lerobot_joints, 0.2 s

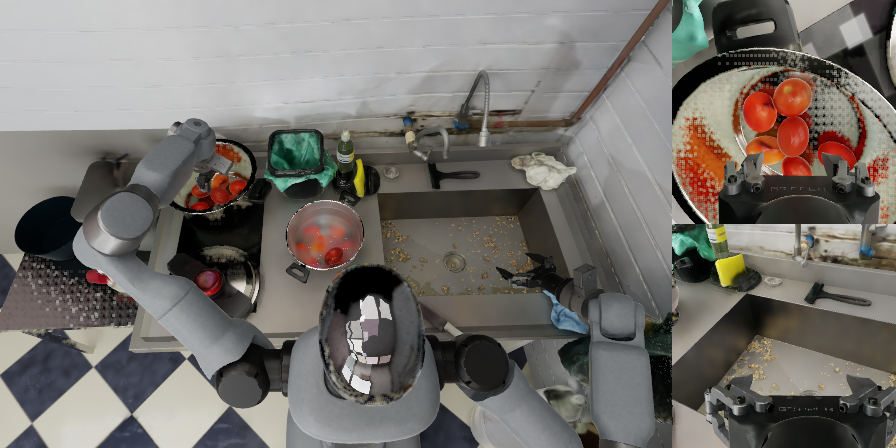R joints -143 47 110 122 55 -32 -49, 299 -450 168, 73 34 -60, 40 -92 -4, 102. L joints 110 51 -48 -78 -26 -10 54, 604 419 166, 27 12 -95, -86 48 -18, 66. Camera -119 42 1150, 49 0 -87, -3 -100 -1
{"right_j1.pos": -143.0, "right_j2.pos": 47.1, "right_j3.pos": 110.0, "right_j4.pos": 121.6, "right_j5.pos": 54.7, "right_j6.pos": -32.2, "right_j7.pos": -49.3, "right_grip.pos": 100, "left_j1.pos": 109.7, "left_j2.pos": 51.4, "left_j3.pos": -47.7, "left_j4.pos": -78.3, "left_j5.pos": -25.6, "left_j6.pos": -9.9, "left_j7.pos": 54.4, "left_grip.pos": 65}

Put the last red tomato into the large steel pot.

{"right_j1.pos": -143.0, "right_j2.pos": 47.1, "right_j3.pos": 110.0, "right_j4.pos": 121.6, "right_j5.pos": 54.7, "right_j6.pos": -32.2, "right_j7.pos": -49.3, "right_grip.pos": 100, "left_j1.pos": 101.6, "left_j2.pos": 49.7, "left_j3.pos": -47.9, "left_j4.pos": -85.9, "left_j5.pos": -31.2, "left_j6.pos": -1.8, "left_j7.pos": 58.6, "left_grip.pos": 65}
